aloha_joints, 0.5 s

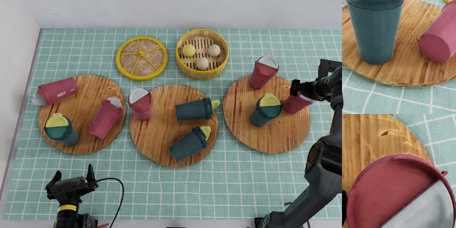R joints -25 116 -98 9 58 -16, 452 -464 135, 36 -7 -93, -19 -98 0, 99. L joints 7 -2 2 2 28 -7, 164 332 104, 90 15 -40, 20 -98 7, 100. Camera 6 1 969, 39 2 -92, 2 -100 -1
[0.116, -0.029, 0.031, 0.039, 0.497, -0.121, 1.00, -0.434, 2.016, -1.705, 0.155, 1.015, -0.281, 0.99]

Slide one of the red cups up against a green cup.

[0.116, -0.029, 0.031, 0.039, 0.497, -0.121, 1.00, -0.425, 2.020, -1.684, 0.151, 0.991, -0.279, 1.00]
